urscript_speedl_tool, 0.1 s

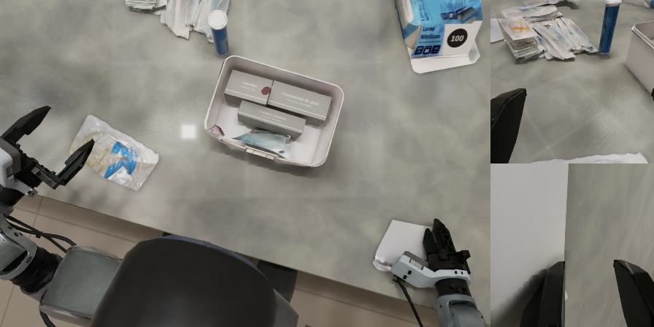R 358 668 -77, 9 60 79, 8 -80 60, 30. L -270 523 89, 59 25 77, 80 -3 -60, 82. Camera 695, 0 100 7, 100 0 0

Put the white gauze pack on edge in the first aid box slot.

speedl(in_tool([0.036, -0.028, -0.035, 0.00, 0.00, 0.00]), a=5) # right
rq_move(163) # right
speedl(in_tool([0.000, 0.000, 0.000, 0.00, 0.00, 0.00]), a=5) # left
rq_move(0) # left
